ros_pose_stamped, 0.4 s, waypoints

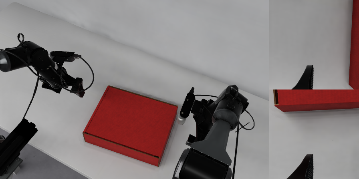R 320 -236 139, 6 31 -95, 99 8 9, 99. L 262 189 143, 24 -21 -95, 10 -97 24, 87. Camera -201 -297 984, 54 28 -79, 46 -89 0
right_pose: {position: {x: 0.3204, y: -0.2361, z: 0.1391}, orientation: {x: -0.664, y: -0.731, z: -0.137, w: 0.085}}
right_gripper: {position: 0.0991}
left_pose: {position: {x: 0.2620, y: 0.1894, z: 0.1431}, orientation: {x: 0.984, y: 0.065, z: 0.116, w: 0.115}}
left_gripper: {position: 0.0870}

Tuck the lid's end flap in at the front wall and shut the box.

right_pose: {position: {x: 0.3205, y: -0.2361, z: 0.1392}, orientation: {x: -0.664, y: -0.731, z: -0.137, w: 0.085}}
right_gripper: {position: 0.0994}
left_pose: {position: {x: 0.2566, y: 0.1921, z: 0.1453}, orientation: {x: 0.985, y: 0.064, z: 0.112, w: 0.113}}
left_gripper: {position: 0.0863}
